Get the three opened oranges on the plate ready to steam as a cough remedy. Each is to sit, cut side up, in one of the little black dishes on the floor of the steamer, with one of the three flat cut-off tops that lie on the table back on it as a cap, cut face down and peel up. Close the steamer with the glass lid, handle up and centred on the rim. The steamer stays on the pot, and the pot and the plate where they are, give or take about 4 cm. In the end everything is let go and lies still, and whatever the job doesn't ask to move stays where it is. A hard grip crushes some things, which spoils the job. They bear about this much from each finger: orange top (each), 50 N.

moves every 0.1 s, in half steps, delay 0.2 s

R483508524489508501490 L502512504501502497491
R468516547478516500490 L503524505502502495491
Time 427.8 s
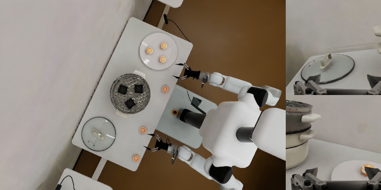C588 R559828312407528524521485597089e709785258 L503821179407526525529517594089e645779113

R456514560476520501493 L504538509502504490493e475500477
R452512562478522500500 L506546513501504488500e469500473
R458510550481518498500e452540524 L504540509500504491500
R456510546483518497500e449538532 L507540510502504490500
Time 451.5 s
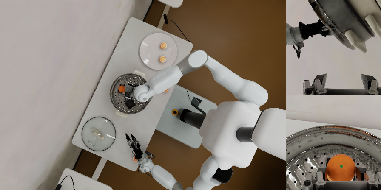C588 R463816272451587512526502597054e574728308 L476809192456474586440580494068e576778097

R499506498e496492496
hold
hold
hold
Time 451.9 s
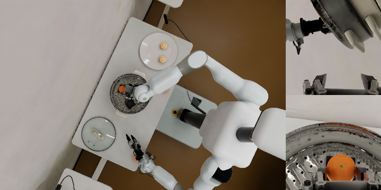C588 R463817272452587512526501597054e574728308 L476809192456475586442581494068e577777096

hold
hold
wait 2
R500500500500500500527 L500500500500500500512
R500500500500500500527 L500500500500500500512
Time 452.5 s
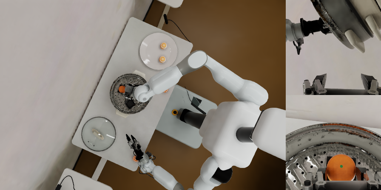C588 R463817272452587512526502597054e573728307 L476809192456475586442581494068e577777096

R500500500500500500520 L500500500500500500509
R500500500500500500506
hold
hold
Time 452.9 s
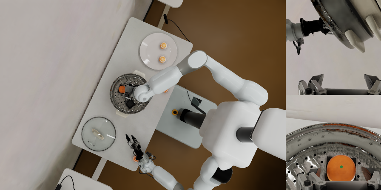C588 R463817272452587512526502597080e574727308 L476809192456475586442581494080e577777096

hold
R508474498 L502506490502498495500
R516450496 L504510480505494487500
R522436509 L508520467507492474500
R529440523498502501500 L514524460513492467500
R535450543497506504500 L514522462510492471500
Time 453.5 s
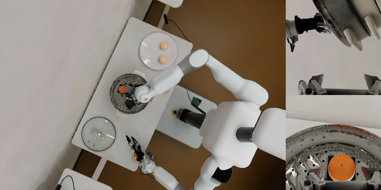C588 R466810271452587511526502597080e576724311 L476811188450476583451587495080e579776094

R538456555497508504500 L513520469508494476500
R543462559498508501500 L510514471509494478500
R524474539 L507510483505496487500
R529484539501506502500 L508510485505496488500
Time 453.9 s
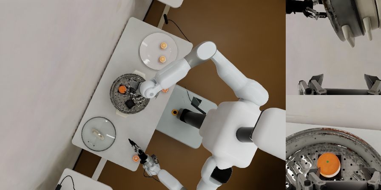C588 R473801280451587512530504595080e583720318 L478815180441481579469595500080e584772090

R542490548501508502500 L506512477510494484500
R550490560501510502500 L511520472510494479500
R536494545500508500500 L507512483506496486500
R537500544500508500500 L507510483506496486500
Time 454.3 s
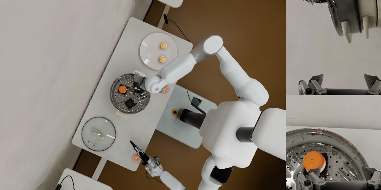C588 R480798288450586514534504594080e590718325 L480817175436484575480598505080e587770088

R546504551501508502500 L508512476509494482500
R554506563503510501500 L511518472510492479500
R538504546502508499500 L507512483507496487500
R537506542502508499500e538514523 L508510485507496487500
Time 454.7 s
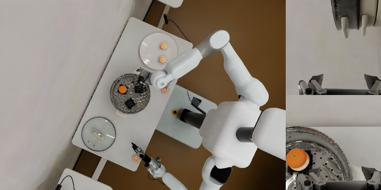C588 R489799298451585518540504592080e599719331 L481820170431488571493599511080e590767086

R545508549502508499500e546518526 L510514475512492483500
R555514557500510500500 L513518473513492480500
R535508539500508500500 L508510485507496487500
R537510538502508499500 L508510485507496487500
